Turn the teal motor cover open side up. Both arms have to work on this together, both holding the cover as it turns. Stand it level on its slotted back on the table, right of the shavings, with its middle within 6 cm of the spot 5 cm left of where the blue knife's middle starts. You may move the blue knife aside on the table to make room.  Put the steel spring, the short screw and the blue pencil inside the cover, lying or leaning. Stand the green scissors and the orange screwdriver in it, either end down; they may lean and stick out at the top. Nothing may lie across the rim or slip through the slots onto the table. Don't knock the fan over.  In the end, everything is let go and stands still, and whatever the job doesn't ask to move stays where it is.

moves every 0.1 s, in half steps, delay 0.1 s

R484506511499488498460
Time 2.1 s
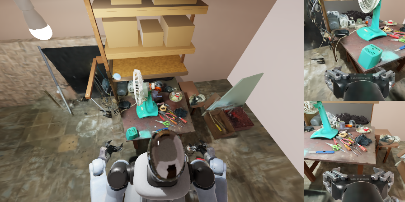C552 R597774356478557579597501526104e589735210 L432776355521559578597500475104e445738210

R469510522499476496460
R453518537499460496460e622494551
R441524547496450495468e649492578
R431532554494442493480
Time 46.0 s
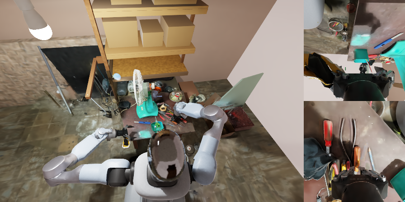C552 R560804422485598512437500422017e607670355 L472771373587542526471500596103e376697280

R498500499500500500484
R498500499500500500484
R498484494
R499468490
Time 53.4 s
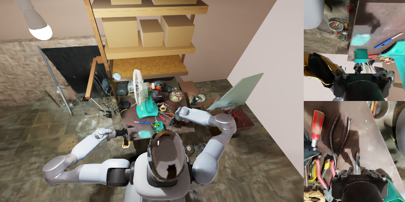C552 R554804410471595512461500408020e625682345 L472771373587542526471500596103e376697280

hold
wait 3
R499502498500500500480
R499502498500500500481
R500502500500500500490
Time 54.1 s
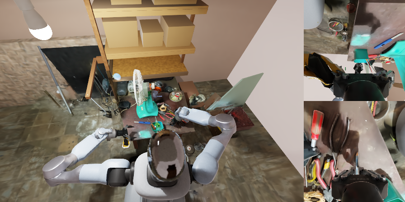C552 R554805410471595512461500408009e625682345 L472771373587542526471500596103e376697280

R500500500500500500495
R500500500500500500495
R500500500500500500495
R500480500
R500460500
R488432493499486504495
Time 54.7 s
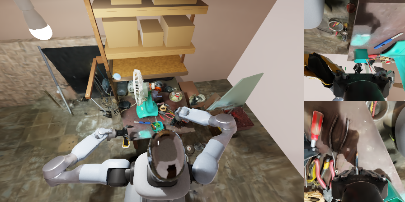C552 R554804409472595511462499408007e625682345 L472771373587542526471500596103e376697280

R476416482498472507495e498438492
R461414468499452511495e489436499
R446420452498434513495
R428438449496436514495
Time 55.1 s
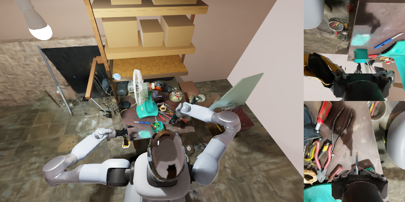C552 R549789405465594503481496402007e625672343 L472771373587542526471500596103e376697280

R419450460496444514495
R402470467497456511495
R393484478500466506495
R406496478499474504495
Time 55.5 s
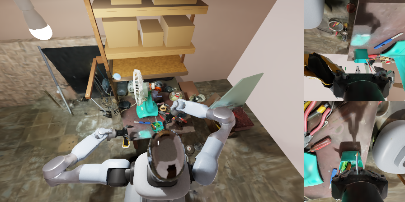C552 R530779394459589482526493404007e616668349 L472771373587542526471500596103e376697280

R428496488499482504495e459518529
R466498498499492502495e483514513
R486498502
R499496504
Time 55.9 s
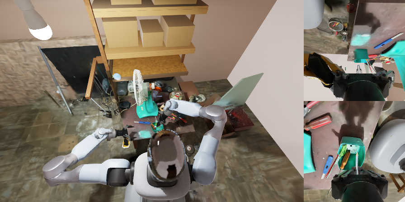C552 R518779391459588477536492407007e608670355 L472771373587542526471500596103e376697280

R499496502
R499496502
R499496502
R499498502
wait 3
R500516500
R501532502
R504556499
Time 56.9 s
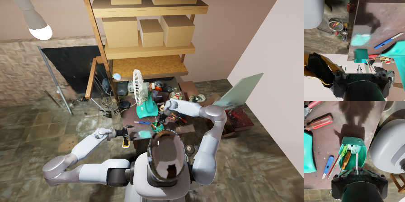C552 R517780392459588477537493407007e607671355 L472771373587542526471500596103e376697280

R508570500
R508568498
R506558498
R504540499
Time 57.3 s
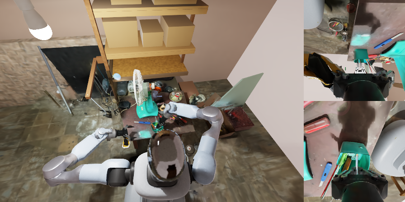C552 R518792392458588477537493407007e606677357 L472771373587542526471500596103e376697280

R506530498
R504516501
R504508499
R504504499
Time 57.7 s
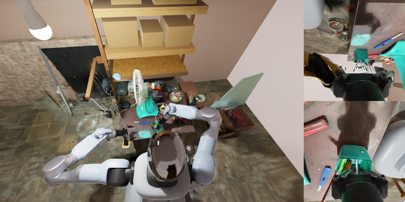C552 R518796392459588477537493407007e605680358 L472771373587542526471500596103e376697280

R502504499
R502504499
R504504499
R504504499
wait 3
R500500500500500500516
R500500500500500500516
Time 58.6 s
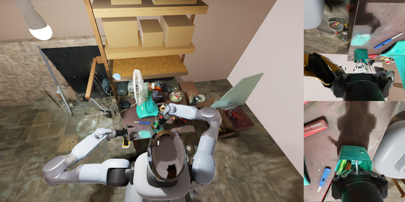C552 R519797392459588477537493407007e605680358 L472771373587542526471500596103e376697280

R500500500500500500512
hold
hold
hold
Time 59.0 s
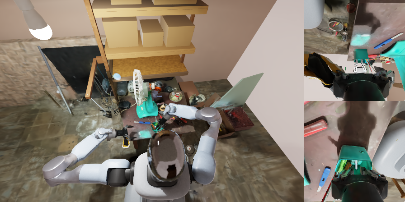C552 R519797392459588477537493407021e605680358 L472771373587542526471500596103e376697280

hold
R506474500
R510450499
R522416504
R528398502
R553414515
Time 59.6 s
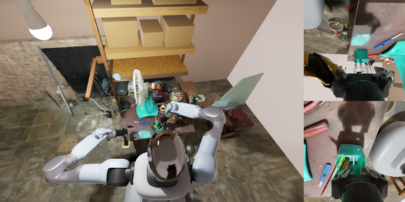C552 R522788391459588476537492407021e608675355 L472771373587542526471500596103e376697280

R573440520
R596472534502502499500
R606488545502506499500
R587502568505520496500e530514481
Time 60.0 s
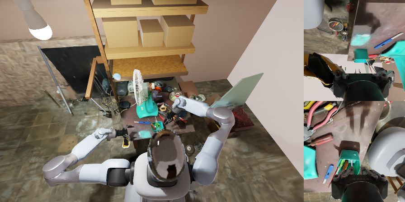C552 R535775395459588477537493407021e617668349 L472771373587542526471500596103e376697280

R564508589508532493500
R533512609513542494500
R520514623514550492500
R514516623514552492500
